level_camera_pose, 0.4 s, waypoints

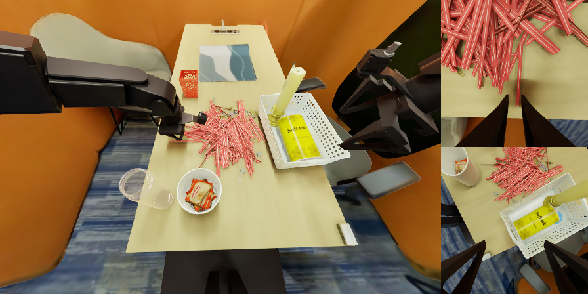R 265 223 185, -35 93 14, 40 1 92, 99. L -141 411 289, 0 100 2, 2 2 -100, 21. Base. Camera 444, 1 86 51, 100 -1 0
R566556296465593514540501592099 L465603322500600502502502400021 B500500500

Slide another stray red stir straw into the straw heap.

R566556296465593514540501592100 L465605322500600502502502400022
